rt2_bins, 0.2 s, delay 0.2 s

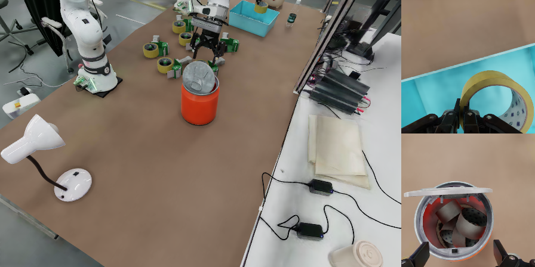R 528 -390 272, 1 -47 -88, -100 -3 0, 88. L 485 646 136, 0 0 -100, 94 -34 0, 8. Camera 850 -1141 863, -22 54 -81, 89 45 6

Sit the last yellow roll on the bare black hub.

0 128 128 128 128 128 128 0 128 128 132 128 128 128 255
